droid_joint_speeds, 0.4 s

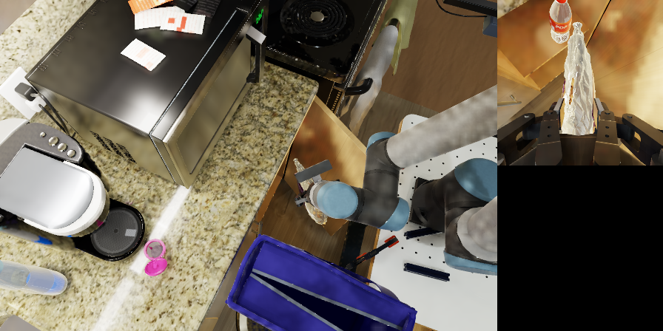R joints -174 -78 146 -163 -113 51, 350 78 367, 13 -38 -92, -73 -66 17, 34. Camera 412 457 1310, 14 -38 -91, -94 -34 0

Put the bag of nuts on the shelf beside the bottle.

[-0.10, 0.84, 0.09, -0.94, 0.02, -0.08, 1.00]
